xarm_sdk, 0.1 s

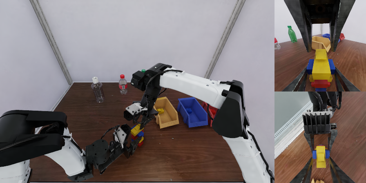R 219 1 144, -39 36 -85, 73 69 -4, 40. L 206 14 89, 69 -72 -7, -72 -69 0, 58. Camera -80 6 575, 77 0 -63, 0 -100 0
right.set_servo_cartesian([218.8, 1.2, 144.2, -177.4, -31.8, 132.0])
right.set_gripper_position(370)
left.set_servo_cartesian([205.5, 14.3, 88.9, 179.2, -85.7, -45.4])
left.set_gripper_position(526)

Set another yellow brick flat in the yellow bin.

right.set_servo_cartesian([217.8, 3.8, 133.2, -179.1, -31.5, 133.4])
left.set_servo_cartesian([205.3, 14.1, 89.0, 178.6, -85.8, -45.0])
left.set_gripper_position(157)
